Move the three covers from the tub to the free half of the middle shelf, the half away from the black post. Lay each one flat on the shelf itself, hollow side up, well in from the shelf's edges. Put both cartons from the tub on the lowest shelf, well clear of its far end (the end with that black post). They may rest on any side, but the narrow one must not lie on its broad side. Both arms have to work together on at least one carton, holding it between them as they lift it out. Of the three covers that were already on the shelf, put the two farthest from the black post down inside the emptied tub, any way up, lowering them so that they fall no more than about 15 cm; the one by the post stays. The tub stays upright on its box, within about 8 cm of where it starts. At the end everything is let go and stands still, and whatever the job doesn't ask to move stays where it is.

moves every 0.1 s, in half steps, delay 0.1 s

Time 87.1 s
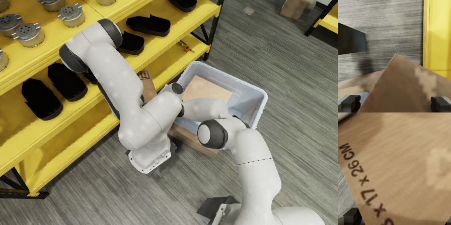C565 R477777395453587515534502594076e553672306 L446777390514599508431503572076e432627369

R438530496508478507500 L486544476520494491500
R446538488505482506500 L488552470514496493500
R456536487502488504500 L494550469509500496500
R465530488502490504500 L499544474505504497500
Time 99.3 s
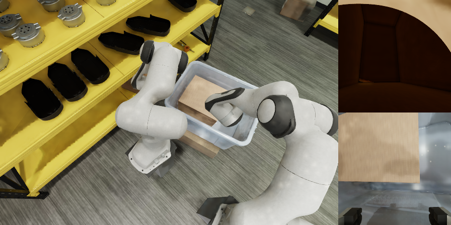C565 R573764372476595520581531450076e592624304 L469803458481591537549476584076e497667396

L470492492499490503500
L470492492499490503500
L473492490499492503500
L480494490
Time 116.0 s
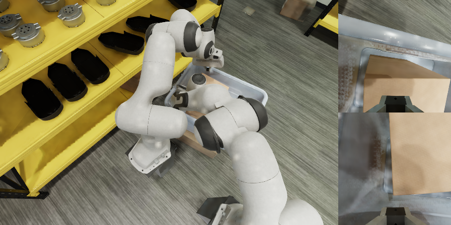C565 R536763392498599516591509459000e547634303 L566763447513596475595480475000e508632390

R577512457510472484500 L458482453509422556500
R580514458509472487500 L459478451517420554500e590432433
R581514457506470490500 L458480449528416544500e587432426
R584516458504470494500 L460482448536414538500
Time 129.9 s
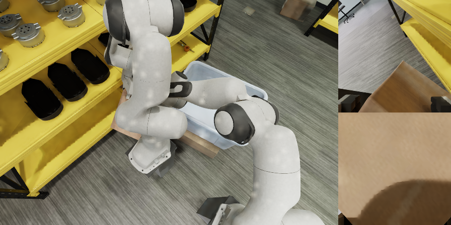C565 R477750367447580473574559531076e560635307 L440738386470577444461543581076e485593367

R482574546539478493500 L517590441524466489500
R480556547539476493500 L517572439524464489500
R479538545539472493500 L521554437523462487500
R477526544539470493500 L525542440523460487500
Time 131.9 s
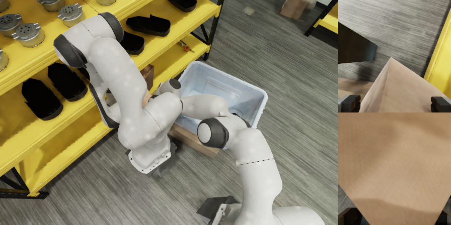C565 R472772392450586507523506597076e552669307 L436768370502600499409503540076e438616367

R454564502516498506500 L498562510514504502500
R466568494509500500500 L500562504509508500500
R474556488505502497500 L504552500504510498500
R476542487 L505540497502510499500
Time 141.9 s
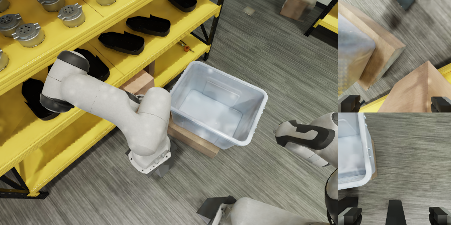C565 R636710306500600500578500438076e587576241 L453778395535589529406534511077e412638345

L533472471532584531500
L532472494534588535500
L533474513537590536500
L533480533536590538500
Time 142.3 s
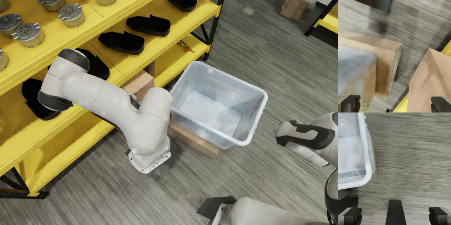C565 R636710306500600500578500438076e587576241 L458774393535589530417515554077e414636349

L535486546536590538500
L536498552532592540500
L533510555529592542500
L532528558524594542500e589502617
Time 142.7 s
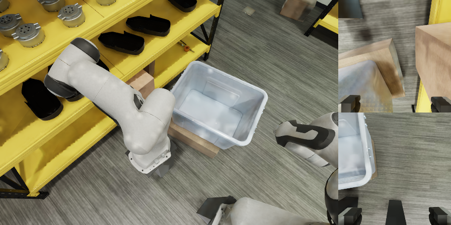C565 R636710306500600500578500438076e587576241 L465772398534590529443495582077e422634360

L533542560520594542500e603512619
L533558555515592541500
L531572547510590544500
L524588542505586548500
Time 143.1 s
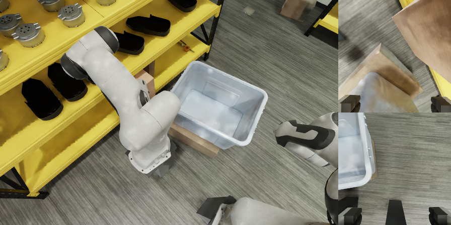C565 R636710306500600500578500438076e587576241 L472778405527594520494481598077e440634378

L517600541502582552500
L502608541500576555500
L488610541499572558500
L471606542500566562500
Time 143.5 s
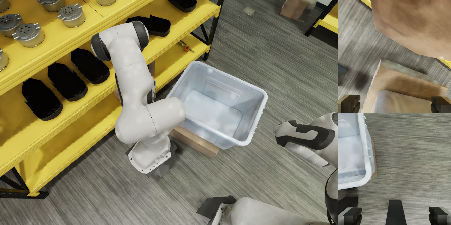C565 R636710306500600500578500438076e587576241 L473787408510599512529486595077e464638391

L461598543501562564500
L453584546504558565500
L451570550506554564500
L453554551510546559500
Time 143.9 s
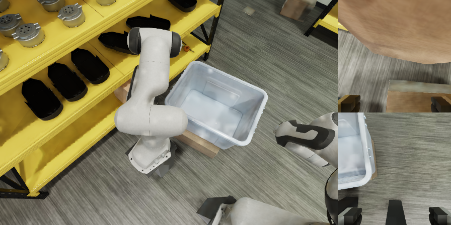C565 R636710306500600500578500438076e587576241 L467797412479597511556503583077e497651395

L457542554513540556500
L460532552516532548500
L465524552518526542500e614610446
L467520551519520535500
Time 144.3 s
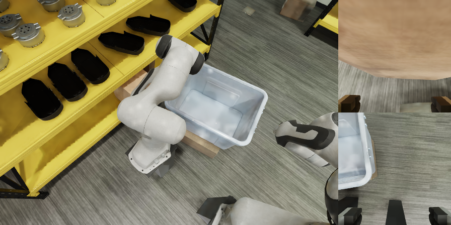C565 R636710306500600500578500438076e587576241 L461799416460590518562512578077e516662391

L470518549518518529500
L465516556518518525500
L459514564518518525500
L451514574518516520500
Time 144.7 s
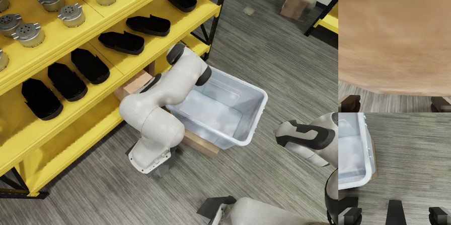C565 R636710306500600500578500438076e587576241 L456800420450583524562514577077e524670386

L447516580516516515500
L444516584513514509500
L442516587512512506500
L448516582510512502500
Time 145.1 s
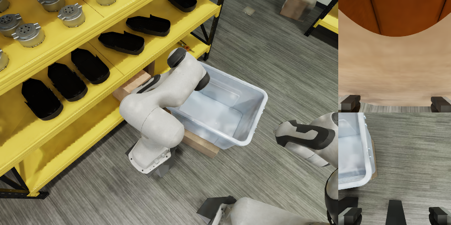C565 R636710306500600500578500438076e587576241 L448800427446579529562514577076e522675386

L456516576506512499500
L475516558504514500500
L490516545503514501500
L501516535501516502500
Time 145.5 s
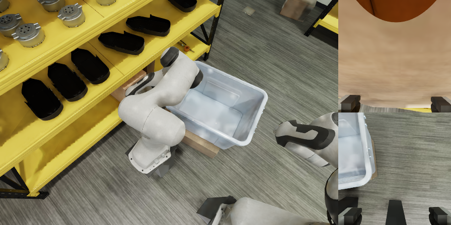C565 R636710306500600500578500438076e587576241 L441800432447579531561511578076e516677389

L507516530501516502500
L509516529501516502500
L508516527501516502500
L505514524502514504500
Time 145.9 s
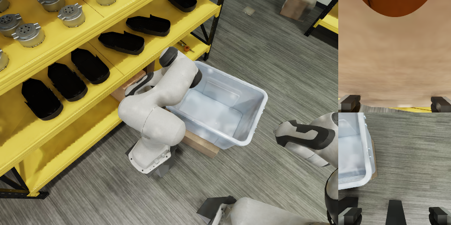C565 R636710306500600500578500438076e587576241 L442801434448579531563511577076e515678389

L502510519502510504500
L501506511504508503500
L503502505
hold
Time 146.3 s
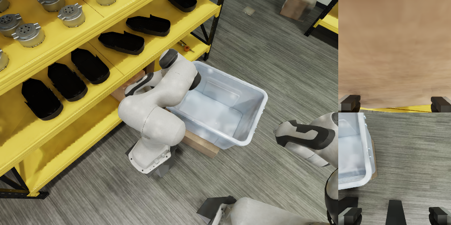C565 R636710306500600500578500438076e587576241 L442802436449578535567511574076e515680388

L501496497
L501494497
L501494497
L501494497
L501494497
L501494497
L501494497
L501494497
L500488482497494499463
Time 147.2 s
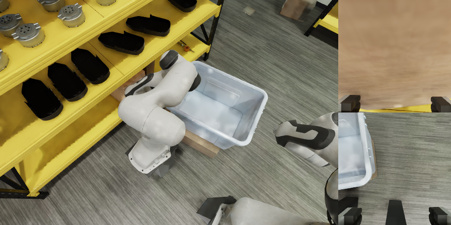C565 R636710306500600500578500438076e587576241 L442802437449578536567511573076e515681388

L500482467495492498463
L518476440488490494479
L539472418485488492500
L575468392478490486507
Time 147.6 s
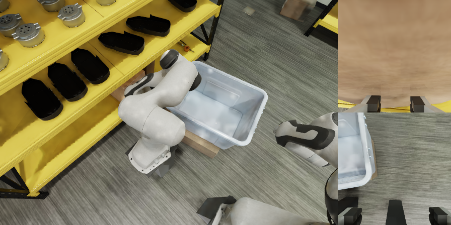C565 R636710306500600500578500438076e587576241 L442801432448579533565512575039e517678388

L602466374473492484500
L617430383474496483500
L622396398476498482500
L613356431485500483500
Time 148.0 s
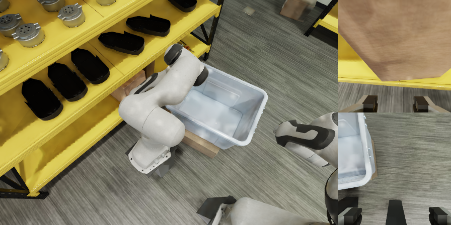C565 R636710306500600500578500438076e587576241 L455796418452584524565516575039e523665387

L604328453491500480500
L592312470495500476500
L585306478497500470500
L553304499503498470500
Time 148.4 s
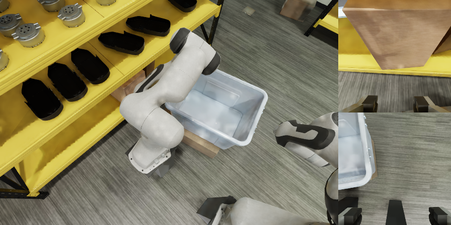C565 R636710306500600500578500438076e587576241 L469773415459588524565510575039e526639383

L526304517508494470500
L500310538512492470500
L487316553516490468500
L473330575519492469500
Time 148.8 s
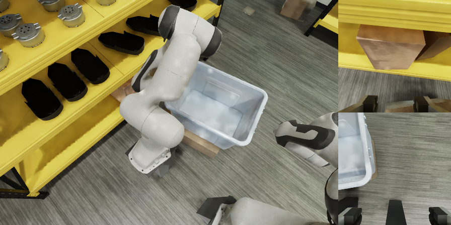C565 R636710306500600500578500438076e587576241 L471744424470590531560492579039e513609375

L465342590518496474500
L438382607514498482500
L411420622508500489500
L400460634
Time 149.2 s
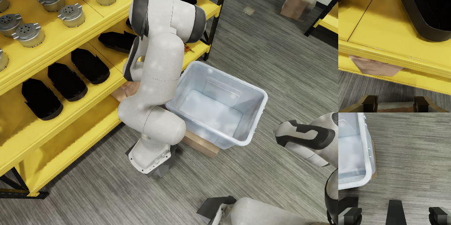C565 R636710306500600500578500438076e587576241 L462726438478590537555480581039e496596369

L398488644501504502500
L409506636
L422518625500506504500
L440526603499506503500
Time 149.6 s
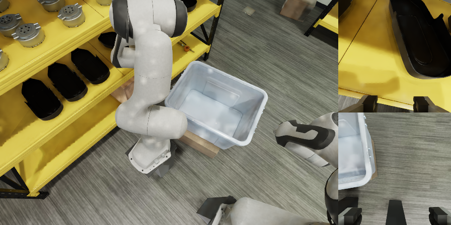C565 R636710306500600500578500438076e587576241 L449724455477590538554479582039e486597372

L452526587499506503500
L466520560499508503500
L478512542499508503500
L486506527499508503500
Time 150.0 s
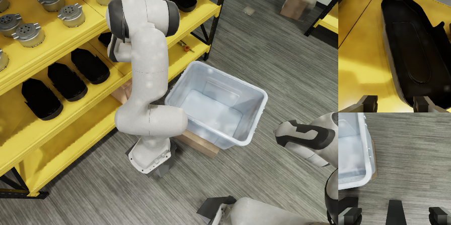C565 R636710306500600500578500438076e587576241 L445727462477590538554479582039e483602376

L491500518499508503500
L490498516498508501500
L492498515498508501500
L491498513
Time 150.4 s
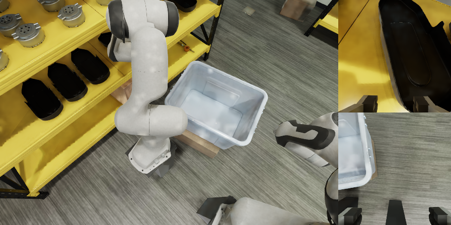C565 R636710306500600500578500438076e587576241 L445727463477590538556480581039e482602377

L492500511
L495500504
hold
L503504501
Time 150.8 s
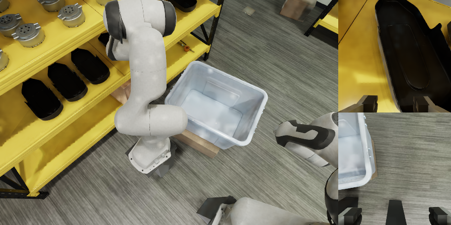C565 R636710306500600500578500438076e587576241 L443727464478590538557480580039e480603377

hold
hold
hold
hold
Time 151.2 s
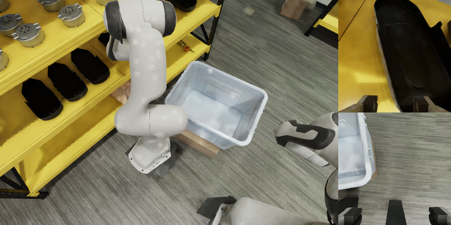C565 R636710306500600500578500438076e587576241 L444727464478590538557481580039e481604378

hold
L499512507502496504500
L496526515501494506500
L495538518501494506500
L493546519503494505500
L493546519504492503500
L490542516505492502500
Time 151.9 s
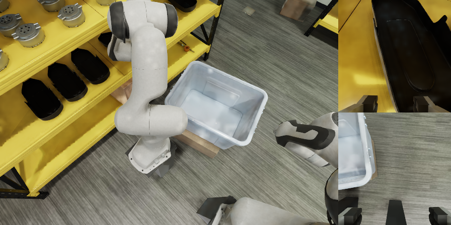C565 R636710306500600500578500438076e587576241 L443733466476590536558483580039e482608381

L493526512504492500500
L494512510504492500500
L494500507506492499500
L495494504506492499500
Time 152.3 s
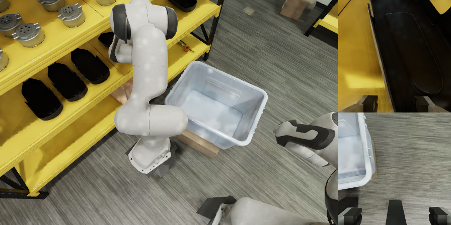C565 R636710306500600500578500438076e587576241 L443737467475590536558484580039e482611384

L495494503506492499500
L495496503506492499500
L496496502504494500500
L499500498
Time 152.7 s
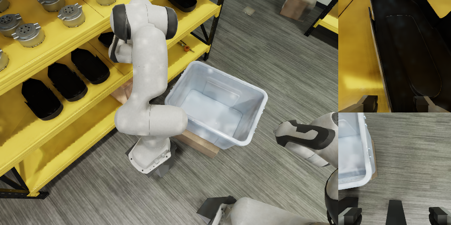C565 R636710306500600500578500438076e587576241 L442736468475589538556482581039e482611384

hold
L504502498
L504502498
L503500496
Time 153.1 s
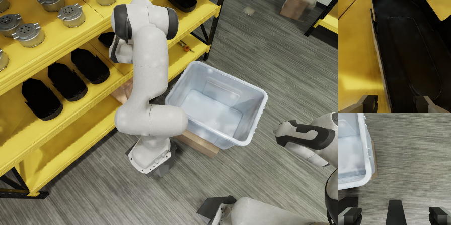C565 R636710306500600500578500438076e587576241 L442737468474589538555481581039e483612384

hold
hold
hold
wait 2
L501498497500500500462
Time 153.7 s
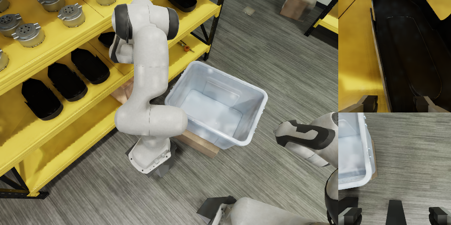C565 R636710306500600500578500438076e587576241 L442737468474589538555482581039e483612384

L501498497500500500462
L501498497500500500478
L502498499500502500493
hold
